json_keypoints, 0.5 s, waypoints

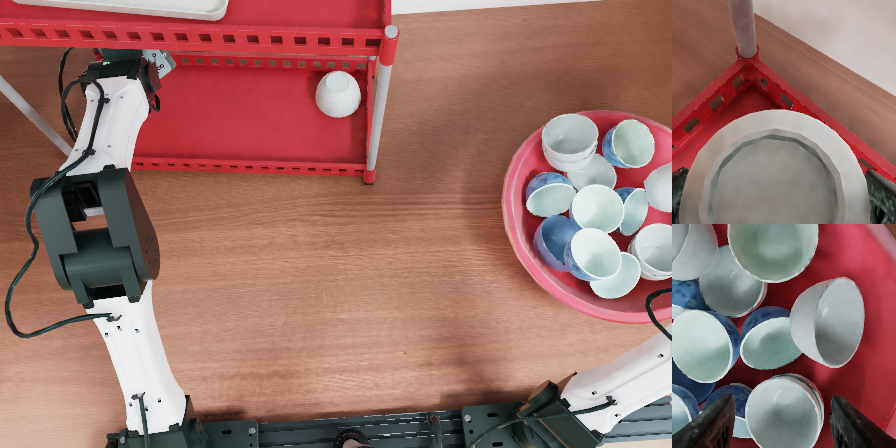R 308 -515 191, 32 22 -92, 3 -97 -22, 45. L 605 345 107, 61 34 -72, 56 -83 8, 78. Camera 33 38 899, 33 -2 -95, -6 -100 0
{"right": {"points": [269.3, -541.4, 302.1, 306.5, -483.2, 198.7, 308.6, -547.0, 184.3]}, "left": {"points": [532.2, 304.2, 192.8, 632.5, 304.8, 110.8, 578.1, 385.6, 103.0]}}

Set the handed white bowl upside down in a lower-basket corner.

{"right": {"points": [269.5, -541.3, 302.0, 306.8, -482.6, 198.8, 308.9, -547.2, 184.0]}, "left": {"points": [533.5, 306.5, 177.4, 618.8, 330.2, 91.6, 585.8, 376.5, 90.4]}}
